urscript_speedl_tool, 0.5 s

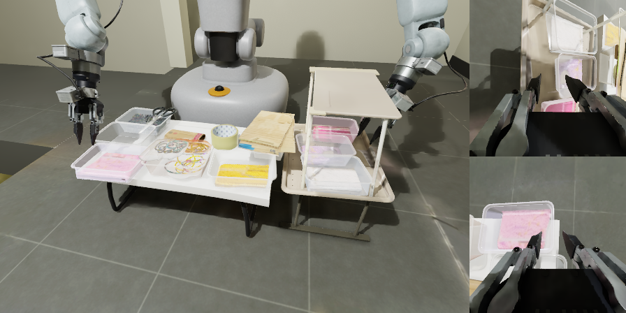R -434 375 612, -7 86 -50, -99 2 17, 40. L 400 404 661, -46 83 -31, -89 -44 16, 46. Camera 450, -1 58 81, 100 1 0

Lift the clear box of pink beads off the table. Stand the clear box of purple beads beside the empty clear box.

speedl(in_tool([-0.001, 0.000, 0.064, -0.02, 0.00, 0.01]), a=5) # right
rq_move(144) # right
speedl(in_tool([-0.007, 0.011, 0.059, -0.12, 0.06, -0.19]), a=5) # left
rq_move(131) # left
